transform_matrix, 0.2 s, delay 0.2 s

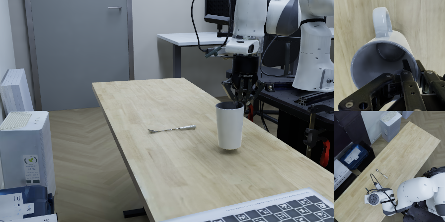R 481 265 131, 5 0 -100, -99 13 -5, 12. Camera 1087 1243 466, -34 -89 -29, -94 35 0
matrix: -0.132 -0.990 0.048 0.481 -0.991 0.132 -0.002 0.265 -0.004 -0.048 -0.999 0.131; gripper: 0.012

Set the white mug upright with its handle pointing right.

matrix: -0.134 -0.990 0.051 0.480 -0.991 0.133 -0.007 0.265 0.000 -0.052 -0.999 0.116; gripper: 0.000
